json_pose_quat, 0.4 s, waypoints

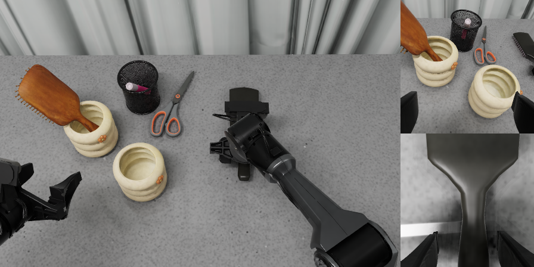R 401 -92 21, 24 -1 -97, -4 -100 0, 51. L 266 248 225, 79 -31 -53, -28 -95 15, 81. Camera -1 -4 861, 48 1 -88, 0 -100 -1
{"right": {"position": [0.401, -0.092, 0.021], "rotation": [0.003, 0.992, -0.018, 0.121], "gripper": 0.051}, "left": {"position": [0.266, 0.248, 0.225], "rotation": [0.131, 0.871, -0.089, 0.466], "gripper": 0.081}}

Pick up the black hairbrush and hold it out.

{"right": {"position": [0.402, -0.096, 0.021], "rotation": [0.003, 0.992, -0.022, 0.121], "gripper": 0.050}, "left": {"position": [0.266, 0.248, 0.226], "gripper": 0.080}}
